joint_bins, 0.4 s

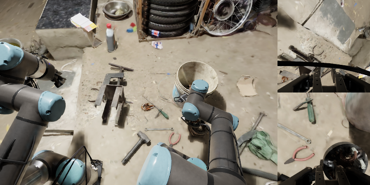R joints 61 -110 138 -113 -98 120, 290 -334 117, -15 -8 -99, 51 -86 0, 25. L joints 73 -126 111 -103 -82 38, 377 342 437, 49 -1 -87, 70 60 39, 30. Camera -88 -15 989, 56 -1 -83, -1 -100 1

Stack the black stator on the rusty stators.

115 129 135 119 127 117 1 128 128 128 128 128 128 86
